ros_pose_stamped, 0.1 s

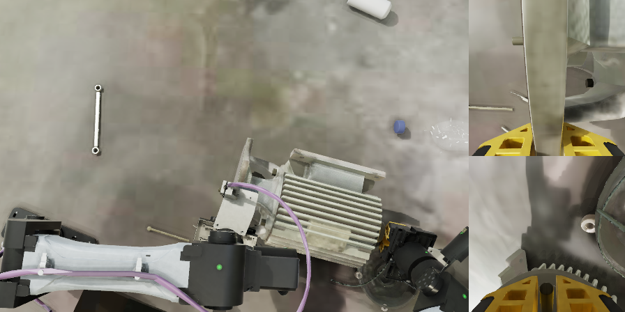R 270 -351 84, 38 21 -90, -91 -9 -41, 9. L 163 -48 163, 27 8 -96, 12 -99 -5, 13. Camera 176 -56 861, 16 6 -98, 37 -93 0
right_pose: {position: {x: 0.2696, y: -0.3507, z: 0.0844}, orientation: {x: -0.733, y: 0.642, z: -0.076, w: 0.211}}
right_gripper: {position: 0.0088}
left_pose: {position: {x: 0.1627, y: -0.0477, z: 0.1635}, orientation: {x: -0.988, y: -0.054, z: -0.138, w: 0.034}}
left_gripper: {position: 0.0125}

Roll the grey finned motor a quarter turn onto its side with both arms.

right_pose: {position: {x: 0.2681, y: -0.3520, z: 0.0851}, orientation: {x: -0.739, y: 0.643, z: -0.046, w: 0.196}}
right_gripper: {position: 0.0000}
left_pose: {position: {x: 0.1636, y: -0.0535, z: 0.1762}, orientation: {x: -0.990, y: -0.074, z: -0.118, w: 0.010}}
left_gripper: {position: 0.0000}
